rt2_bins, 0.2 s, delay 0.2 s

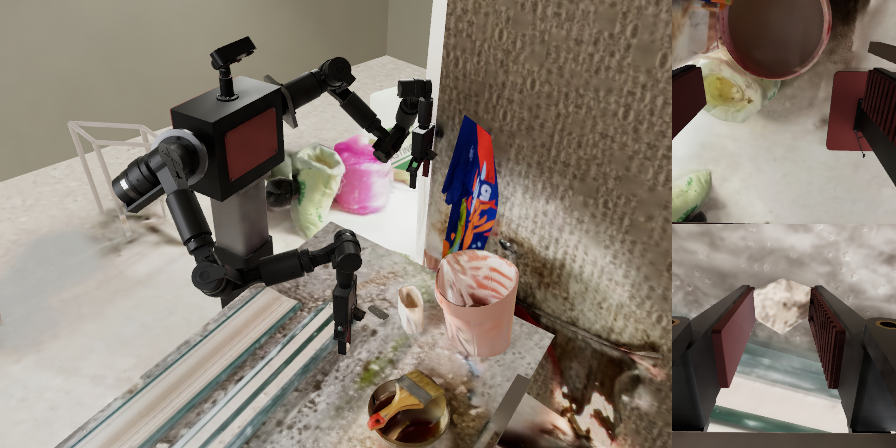R 522 -243 15, 0 0 -100, 30 -96 0, 33. L 368 470 138, -1 1 -100, 0 -100 -1, 86. Camera 1206 -1297 1281, -46 68 -56, 83 56 0

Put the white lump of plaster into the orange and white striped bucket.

0 128 128 136 128 128 128 171 128 128 128 128 128 128 0
